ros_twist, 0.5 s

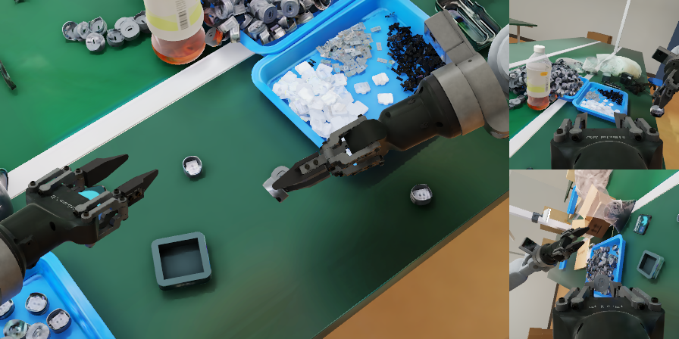R 391 -67 195, 25 91 -33, 18 -38 -91, 25. L 492 56 208, 25 -92 -32, -92 -32 22, 43. Camera 36 217 954, 43 -30 -85, -57 -82 0

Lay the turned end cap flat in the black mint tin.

right_twist: {linear: {x: 0.040, y: 0.054, z: 0.080}, angular: {x: 0.69, y: 0.10, z: -0.09}}
right_gripper: {position: 0.019}
left_twist: {linear: {x: -0.089, y: -0.039, z: 0.084}, angular: {x: -0.51, y: -0.29, z: -0.39}}
left_gripper: {position: 0.042}
